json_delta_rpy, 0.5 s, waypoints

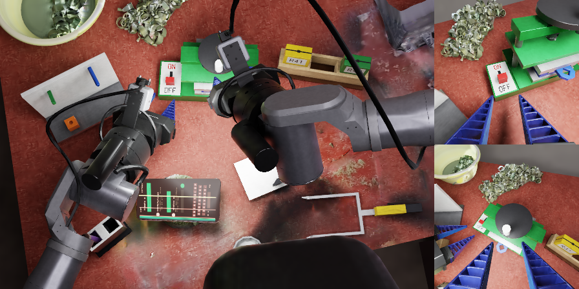R 480 -28 192, 67 25 -70, 35 -94 0, 45. L 489 104 65, 73 -42 -54, -46 -88 6, 41. Camera 133 36 1120, 23 -3 -97, -12 -99 0

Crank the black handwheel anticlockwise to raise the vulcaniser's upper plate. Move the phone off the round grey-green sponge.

{"right": {"position": {"x": 0.2, "y": -0.1, "z": 0.0}}, "left": {"position": {"x": -84.7, "y": 4.5, "z": 14.7}, "rotation": {"roll": 12.2, "pitch": 8.4, "yaw": -27.4}, "grip": 0.79}}
